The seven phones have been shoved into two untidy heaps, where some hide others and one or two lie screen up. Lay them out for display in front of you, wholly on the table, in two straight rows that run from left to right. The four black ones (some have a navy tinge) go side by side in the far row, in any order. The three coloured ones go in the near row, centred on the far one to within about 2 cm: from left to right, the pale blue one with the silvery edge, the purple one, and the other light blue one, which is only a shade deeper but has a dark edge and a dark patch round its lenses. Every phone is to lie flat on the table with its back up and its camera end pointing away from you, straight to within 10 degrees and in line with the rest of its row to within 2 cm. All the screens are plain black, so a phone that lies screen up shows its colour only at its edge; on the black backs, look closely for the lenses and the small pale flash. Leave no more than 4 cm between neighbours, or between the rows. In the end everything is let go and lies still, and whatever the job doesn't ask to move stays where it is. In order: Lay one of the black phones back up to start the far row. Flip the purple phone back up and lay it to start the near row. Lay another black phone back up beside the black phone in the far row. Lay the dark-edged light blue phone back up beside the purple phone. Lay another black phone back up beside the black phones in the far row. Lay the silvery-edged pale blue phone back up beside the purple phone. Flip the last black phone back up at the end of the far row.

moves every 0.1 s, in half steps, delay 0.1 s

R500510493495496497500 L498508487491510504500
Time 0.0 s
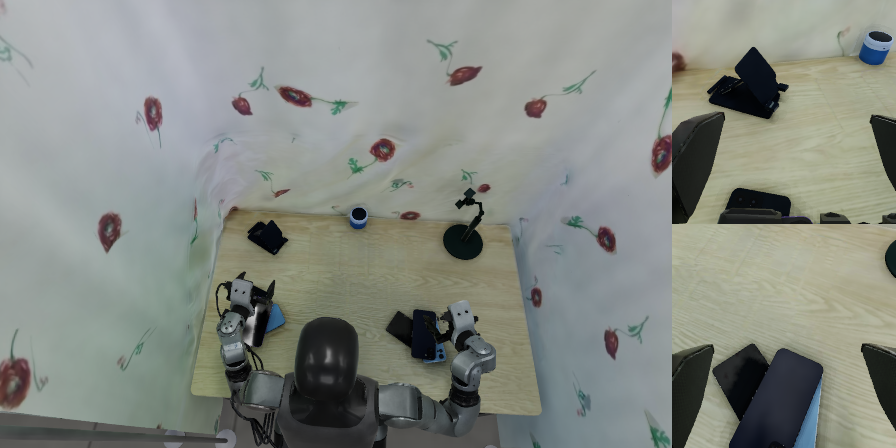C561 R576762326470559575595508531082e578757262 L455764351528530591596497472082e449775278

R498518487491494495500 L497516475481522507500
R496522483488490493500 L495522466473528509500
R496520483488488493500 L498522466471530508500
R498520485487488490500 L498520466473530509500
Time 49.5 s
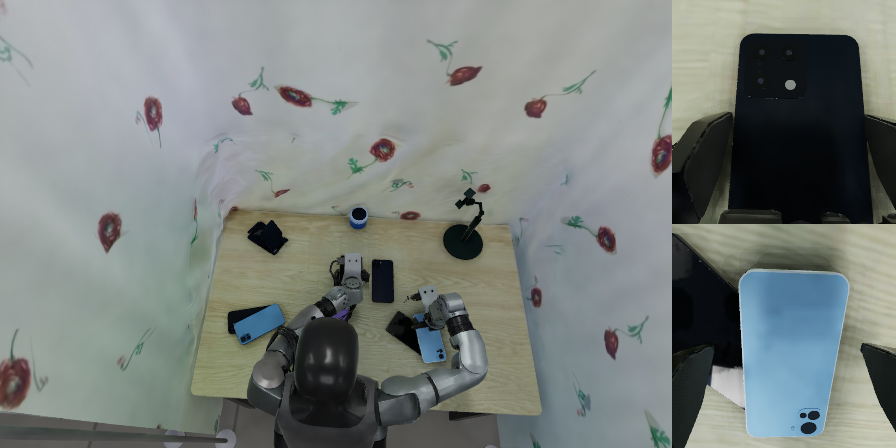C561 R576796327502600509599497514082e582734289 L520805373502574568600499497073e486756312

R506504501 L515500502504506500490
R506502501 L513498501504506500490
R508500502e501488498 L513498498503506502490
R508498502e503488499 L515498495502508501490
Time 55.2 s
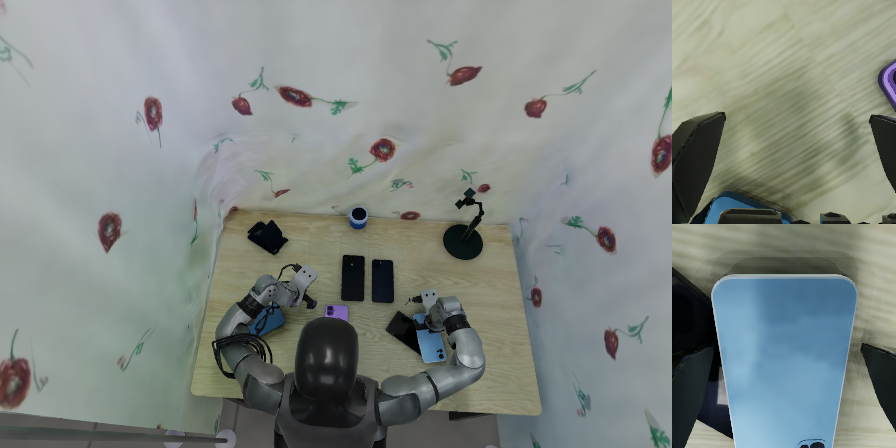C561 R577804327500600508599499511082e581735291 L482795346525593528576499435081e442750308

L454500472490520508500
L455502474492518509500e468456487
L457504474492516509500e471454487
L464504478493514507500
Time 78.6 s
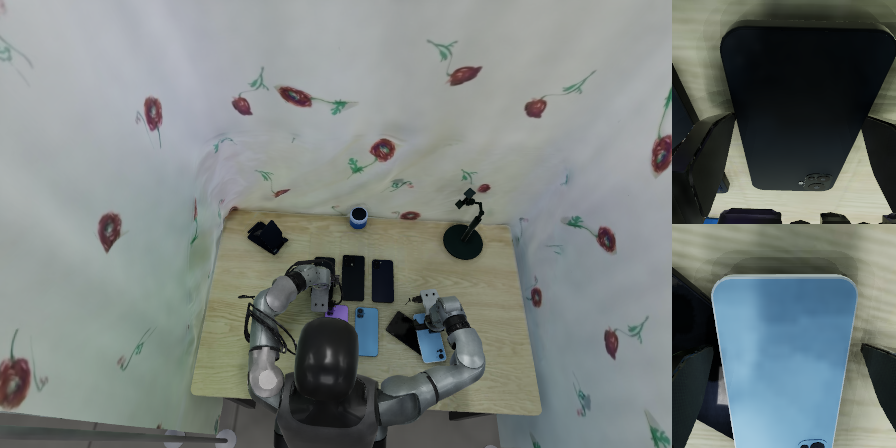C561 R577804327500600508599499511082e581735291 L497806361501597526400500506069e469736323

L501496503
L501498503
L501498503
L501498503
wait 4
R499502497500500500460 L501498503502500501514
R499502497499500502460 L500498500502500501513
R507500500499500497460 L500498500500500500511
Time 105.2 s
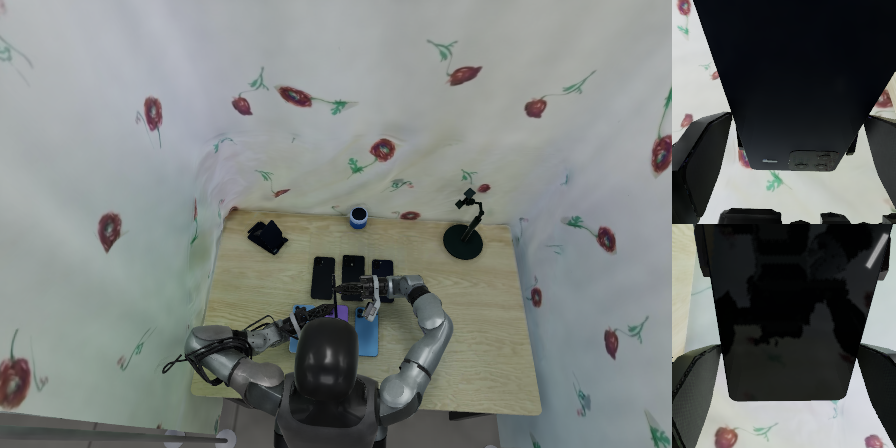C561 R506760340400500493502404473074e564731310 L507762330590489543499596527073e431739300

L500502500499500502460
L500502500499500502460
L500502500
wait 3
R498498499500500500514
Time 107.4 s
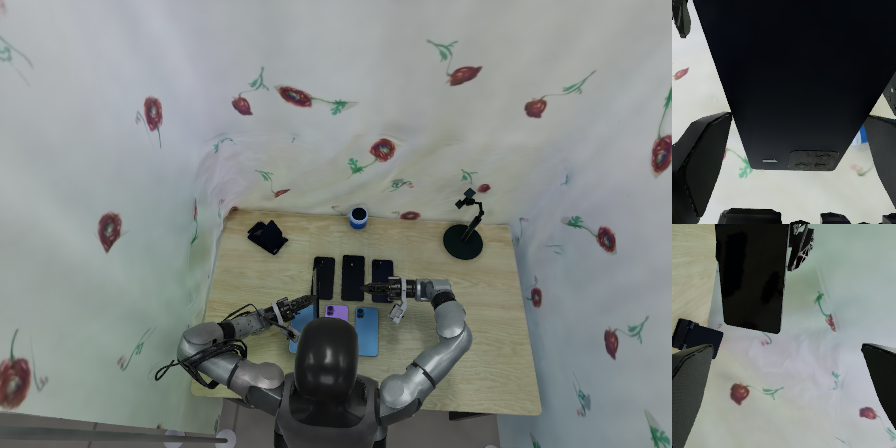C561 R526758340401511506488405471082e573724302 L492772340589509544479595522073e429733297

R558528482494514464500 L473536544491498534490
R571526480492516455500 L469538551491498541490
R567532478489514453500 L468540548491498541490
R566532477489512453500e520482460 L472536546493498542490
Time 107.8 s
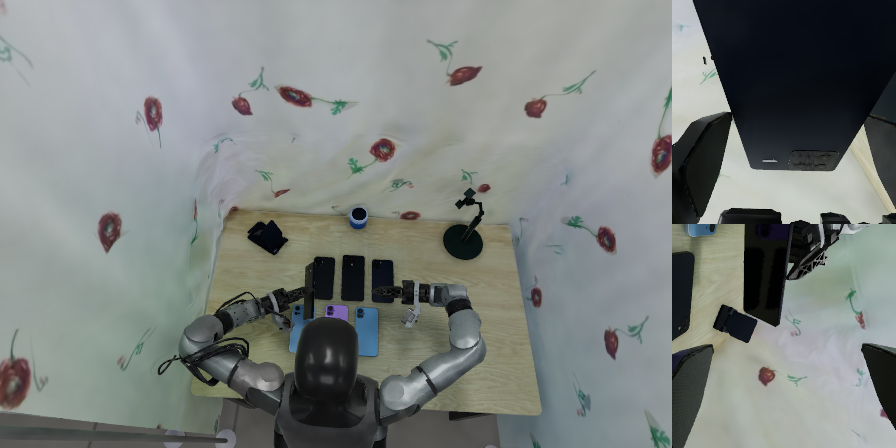C561 R536758338406531514466410474082e578719295 L487779347584532543458589516073e430731300

R566534477487512452500e516486463 L473536544493498545490
R559528480489510453500 L474532543493498545490
R555524482491508454500 L475530541494496543490
R555526482489506453500 L476526539496496545490
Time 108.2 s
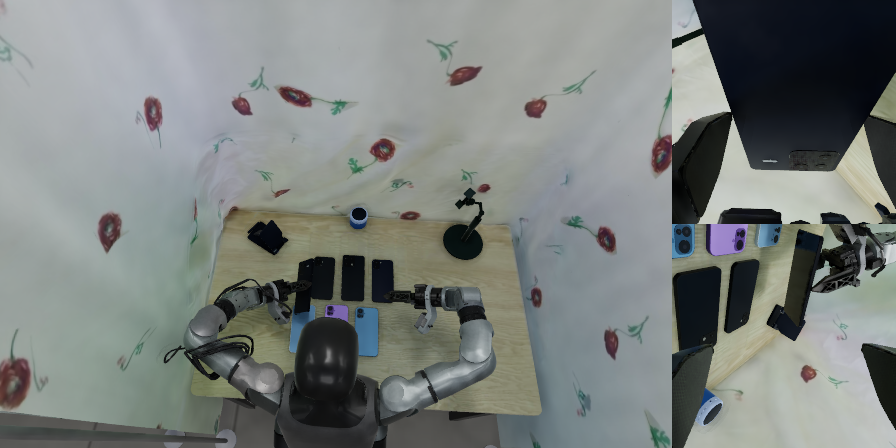C561 R546761335418554518443420480082e580715289 L483786353572557540435575511073e433730304

R555526482488506455500 L478524540496496545490
R555526482488506455500 L479522541499496544490
R554526481487506457500 L480520540497496543490e524506526
R551526482487506457500 L480516540498496541490e525506525
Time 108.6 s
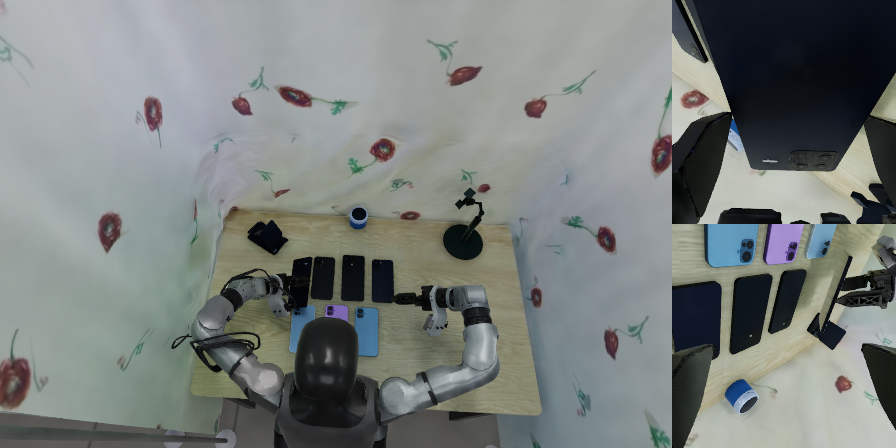C561 R553762333434573518425435485082e580712287 L479792357553576537416554508073e437730309

R550524484488506458500 L484510542501496540490
R548522483489504460500 L482508541504496540490
R547520484489504460500 L483506539505496538490
R544520485489502460500 L482508536503496537490
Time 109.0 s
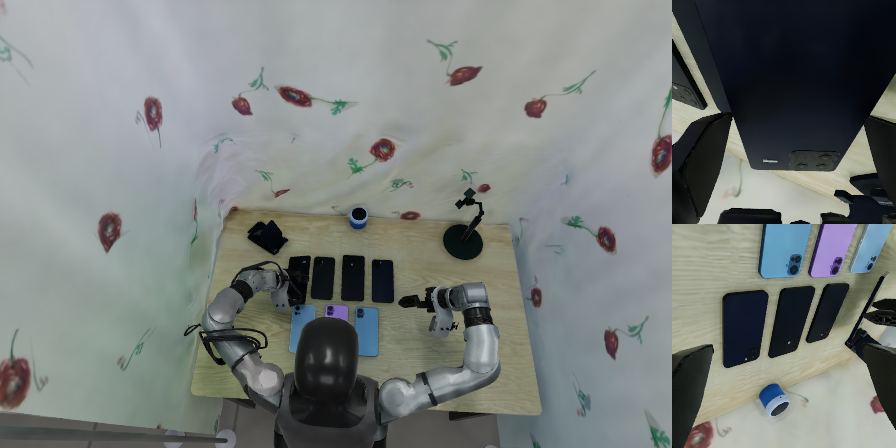C561 R560763331451586516413452488082e580710286 L477797362532587536406532507073e442731313

R542518486490502463500 L483508534501496536490
R538518488490502466500 L483506534503496533490
R535516489490502466500 L485504533503496530490
R533514488489502468500 L487502529505496526490
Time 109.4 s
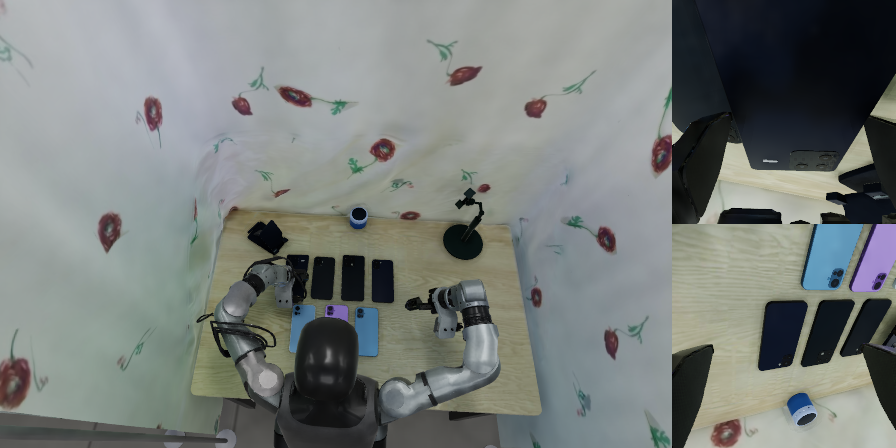C561 R565765330468594513405470490082e579709286 L475801365514593534401512507073e449732317

R532514487490500470500 L488500528505496522490
R533516485490500470500 L490500524505496515490
R532516487492500471500 L494500522505496510490
R523512489492502479500 L494498517506496506490
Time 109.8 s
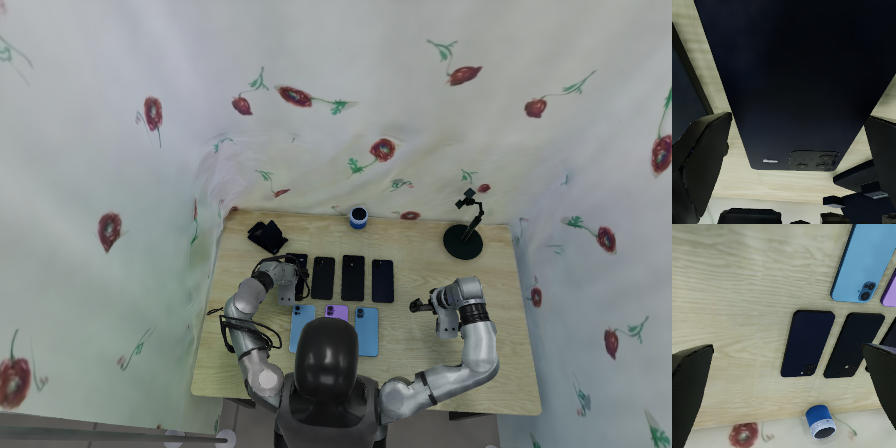C561 R568765329483598510402484490082e578708287 L474803367505594534400502507073e453734319

R522512490493502481500 L496500514505498503490
R523512489492502479500 L498500515506498501490
R522512490494502482500 L498498515506498501490
R521512489493500481500 L497500512
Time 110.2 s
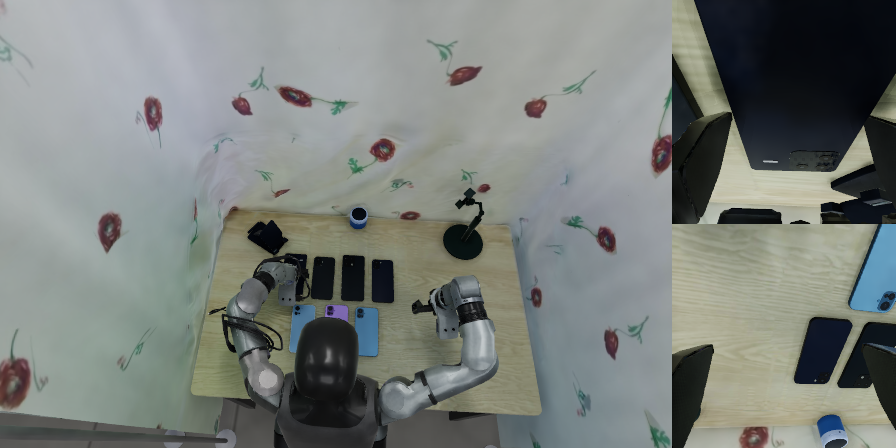C561 R570766329490599509401491491082e578708288 L474804367503594535400501506073e454735320

R522512490492500479500e491488506 L498504511
R521510492494500482500e491488506 L498502511
R520512491495502490500 L498500508
R518516490494504494500 L499500506
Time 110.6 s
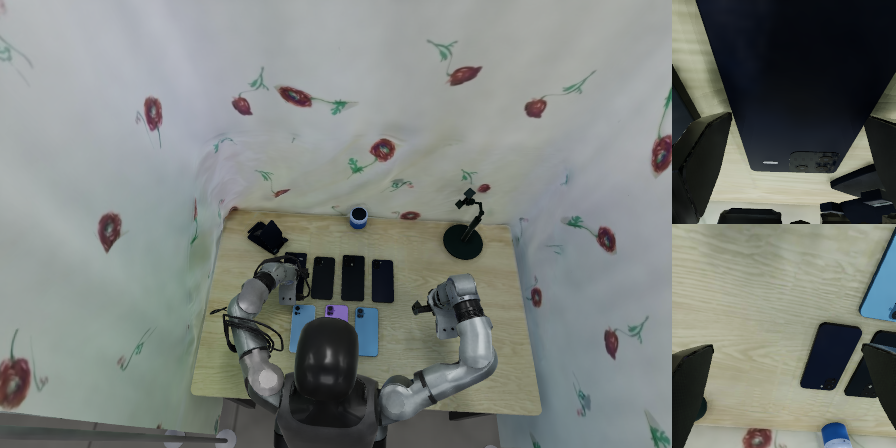C561 R571766328497600507401498489082e577706288 L474805368503593536400501505073e454735320

R518510494495502492500 L498500503
R517508496497502493500 L498500503
R517508496497502493500
R514506497499502494500
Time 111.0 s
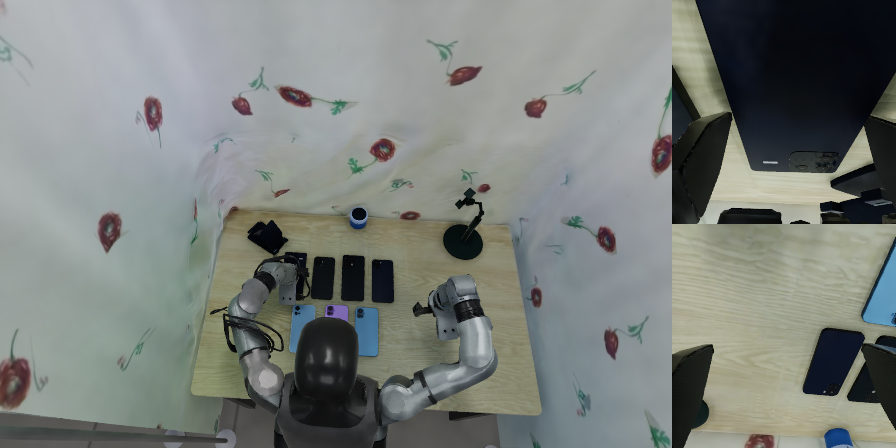C561 R572766327498600506401499490082e577706288 L474805368503593537400501505073e454735320

R507504500
R504502500
hold
hold
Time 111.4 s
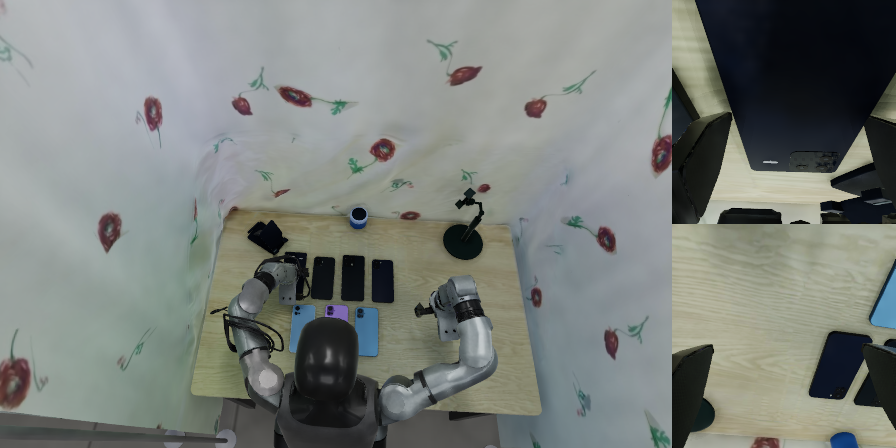C561 R573767327499600506400500491082e577706288 L474805369503593537400501506073e454736320

hold
L499500502500500500514
L499500502500500500509
L500498500500500500507
L502494504
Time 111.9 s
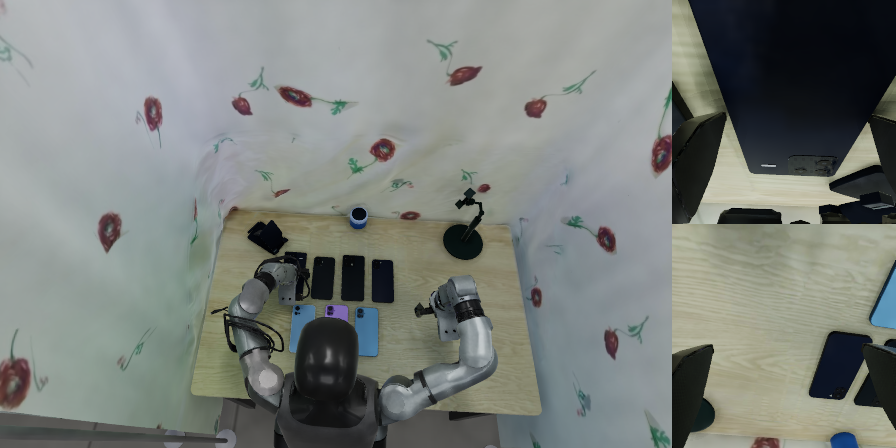C561 R573767327499600506400500491082e577706288 L473806368502593536400501505081e454736320

L503494502
L503494502
L503478502
L501462503
L501448494496500500500
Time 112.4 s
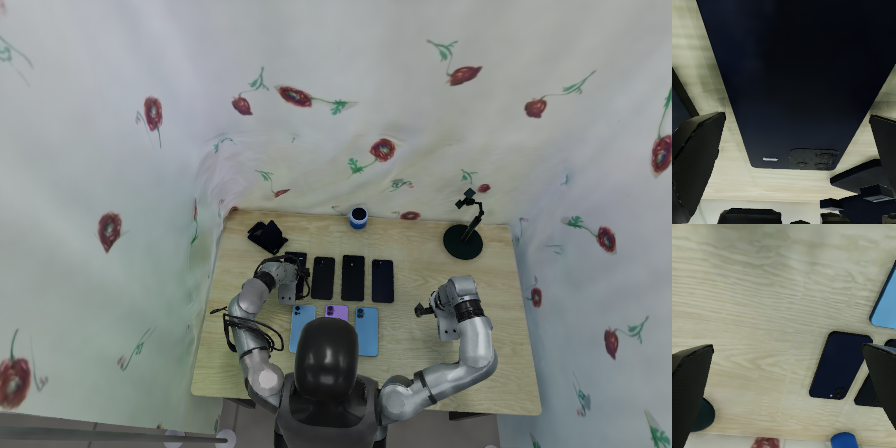C561 R573767327499600506400500491082e577706288 L473803369502593537400500506081e454734320

L503442483488500500500
L505432465478498501500
L503426450471498501500
L505426435465498500500
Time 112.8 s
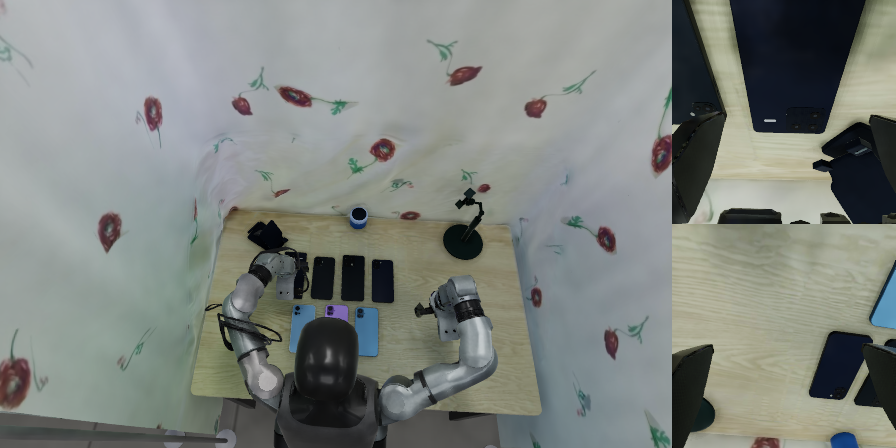C561 R573767327499600506400500491082e577706288 L472790365500596529400499505081e452726319

L505428428463498499500
L505456449476498497500
L502484473488498497500
L502502489
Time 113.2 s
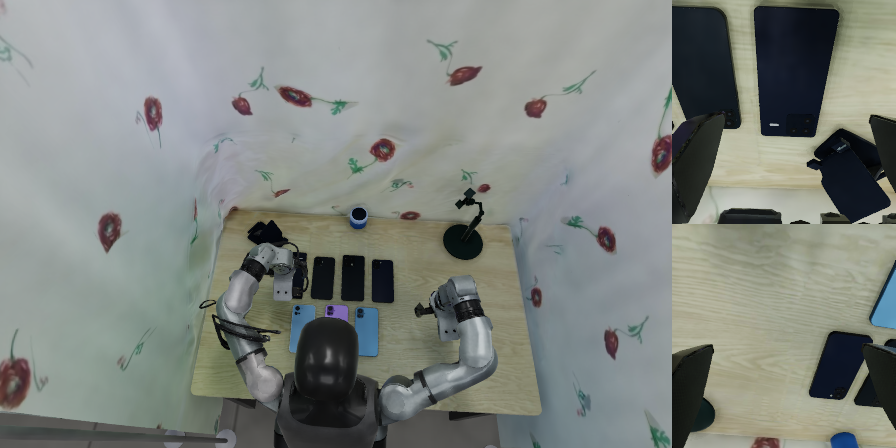C561 R573767327499600506400500491082e577706288 L473780357500599516400499504081e451721317

L502500497
hold
hold
hold
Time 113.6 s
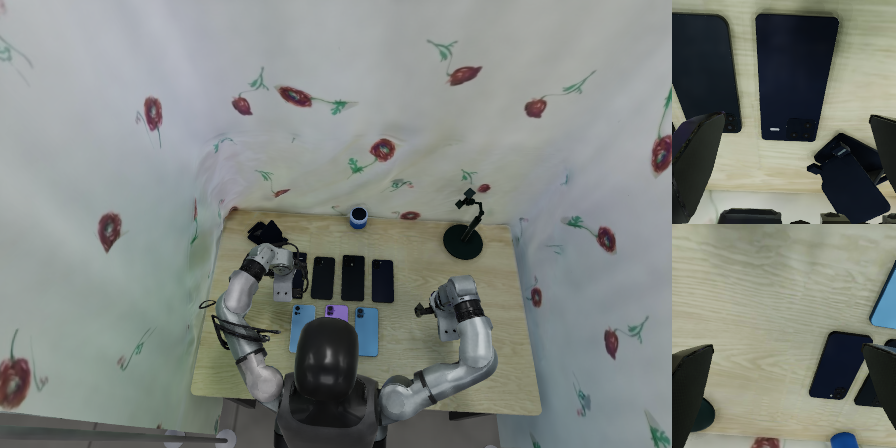C561 R573767327499600506400500491082e577706288 L473780357500599514400500503081e451721317

hold
hold
hold
hold
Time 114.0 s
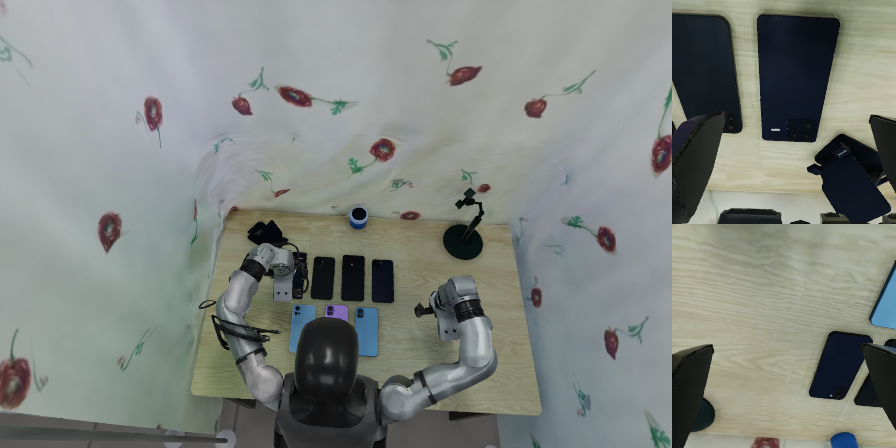C561 R573767327499600506400500491082e577706288 L473780357500599514400500503081e451721317

hold
hold
hold
hold
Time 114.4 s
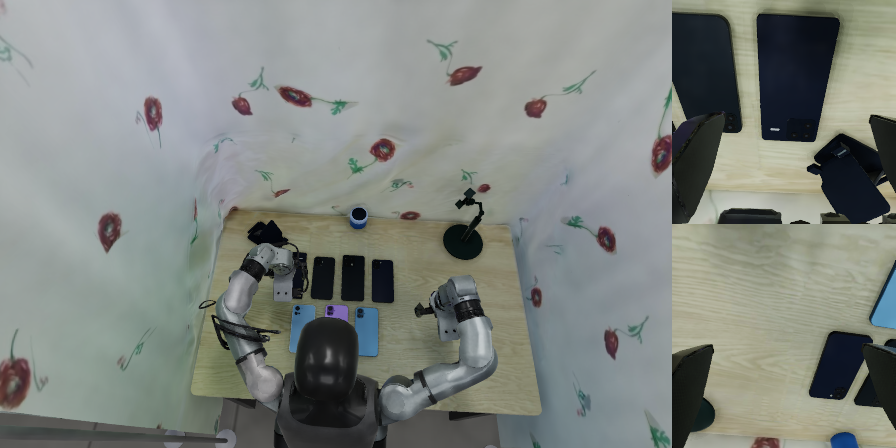C561 R573767327499600506400500491082e577706288 L473780357500599514400500503081e451721317

hold
hold
hold
hold
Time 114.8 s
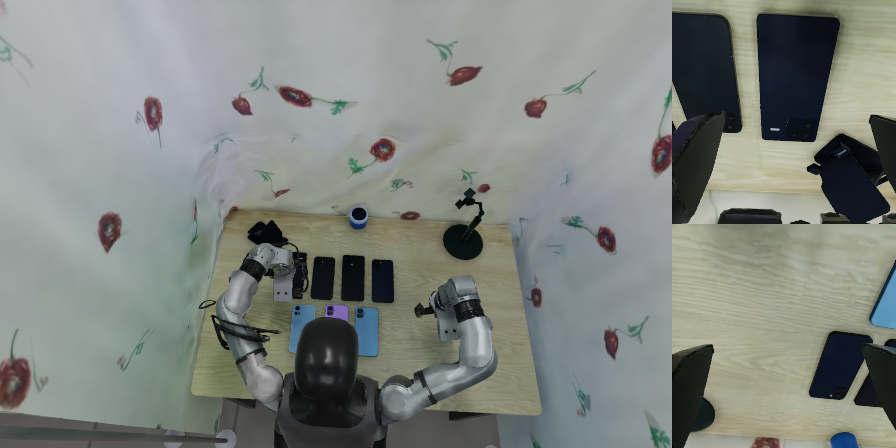C561 R573767327499600506400500491082e577706288 L473780357500599514400500503081e451721317

done
